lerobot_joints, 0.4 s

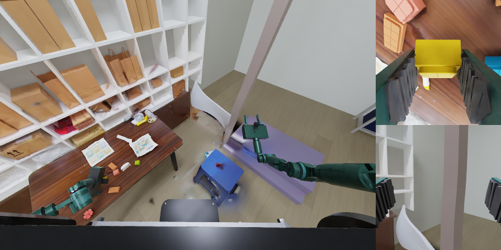R joints -71 75 114 -12 -9 -76 12, 677 -452 244, 94 0 33, 0 -100 1, 80. L joints 107 66 -63 -101 15 73 40, 287 552 79, 36 29 -89, -93 11 -34, 32. Torso joints 11. Base. Camera 61 1 891, 64 1 -77, 1 -100 -1
{"right_j1.pos": -70.7, "right_j2.pos": 75.2, "right_j3.pos": 113.5, "right_j4.pos": -11.5, "right_j5.pos": -9.3, "right_j6.pos": -75.6, "right_j7.pos": 11.7, "right_grip.pos": 100, "left_j1.pos": 106.5, "left_j2.pos": 66.3, "left_j3.pos": -63.2, "left_j4.pos": -100.6, "left_j5.pos": 15.0, "left_j6.pos": 73.1, "left_j7.pos": 40.0, "left_grip.pos": 40, "t1.pos": 10.6, "forward.pos": 0.0, "left.pos": 0.0, "turn_left.pos": 0.0}

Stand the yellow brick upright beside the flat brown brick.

{"right_j1.pos": -70.7, "right_j2.pos": 75.2, "right_j3.pos": 113.5, "right_j4.pos": -11.5, "right_j5.pos": -9.3, "right_j6.pos": -75.6, "right_j7.pos": 11.7, "right_grip.pos": 100, "left_j1.pos": 105.4, "left_j2.pos": 70.8, "left_j3.pos": -56.6, "left_j4.pos": -87.8, "left_j5.pos": 32.5, "left_j6.pos": 73.3, "left_j7.pos": 48.8, "left_grip.pos": 33, "t1.pos": 10.6, "forward.pos": 0.0, "left.pos": 0.0, "turn_left.pos": 0.0}
